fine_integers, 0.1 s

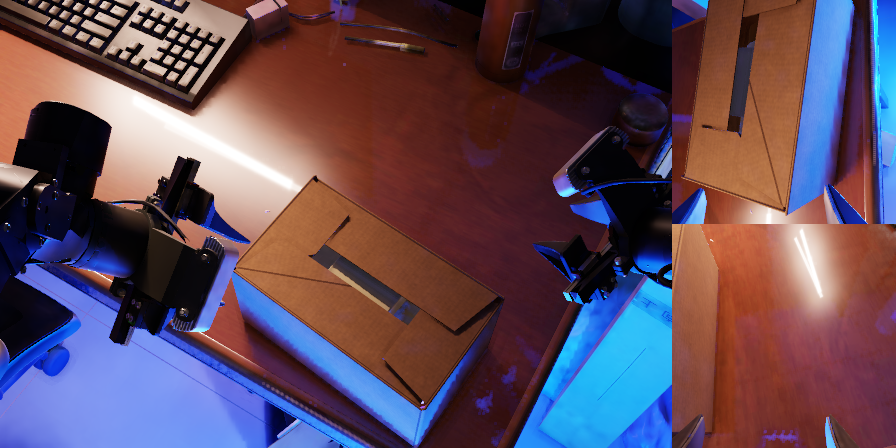R 417 -196 169, 51 56 -66, 74 -68 -1, 59. L 350 128 202, 15 -69 -71, -77 37 -52, 60. Camera -5 6 874, 52 3 -86, 2 -100 -2
41693,-19636,16910,-23665,-10311,-10723,5898,34983,12823,20177,12457,-24267,10920,5965

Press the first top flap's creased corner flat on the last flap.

done
